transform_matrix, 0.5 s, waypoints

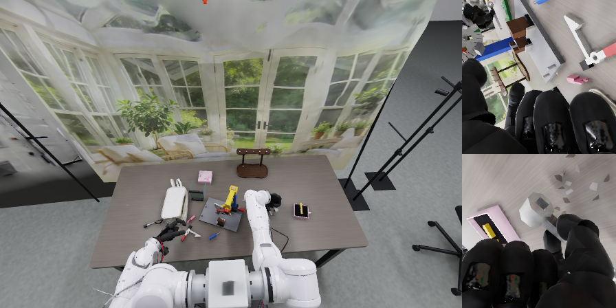R 487 -301 46, -6 -3 -100, -27 96 -1, 7, tips -9 -142 202, -1 -148 191, -10 -118 108, 4 -116 106, 15 -113 97. L 327 236 142, 6 -100 -3, 90 7 -44, 39, tips -23 133 200, -8 170 190, -8 128 111, 4 125 96, 20 119 86. Camera -103 -8 1268, 65 -3 -76, -5 -100 -1
right matrix: -0.960 -0.274 -0.057 0.487 -0.273 0.962 -0.028 -0.301 0.062 -0.011 -0.998 0.046; gripper: 0.007; thumb: -0.009 -0.142 0.202; index: -0.001 -0.148 0.191; middle: -0.010 -0.118 0.108; ring: 0.004 -0.116 0.106; little: 0.015 -0.113 0.097
left matrix: -0.436 0.898 0.058 0.327 0.003 0.066 -0.998 0.236 -0.900 -0.435 -0.031 0.142; gripper: 0.039; thumb: -0.023 0.133 0.200; index: -0.008 0.170 0.190; middle: -0.008 0.128 0.111; ring: 0.004 0.125 0.096; little: 0.020 0.119 0.086

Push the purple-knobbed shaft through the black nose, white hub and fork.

right matrix: -0.961 -0.273 -0.055 0.487 -0.272 0.962 -0.027 -0.301 0.061 -0.011 -0.998 0.046; gripper: 0.000; ring: 0.004 -0.116 0.107; little: 0.015 -0.113 0.096
left matrix: -0.440 0.897 0.039 0.330 0.523 0.292 -0.801 0.372 -0.730 -0.332 -0.598 0.072; gripper: 0.040
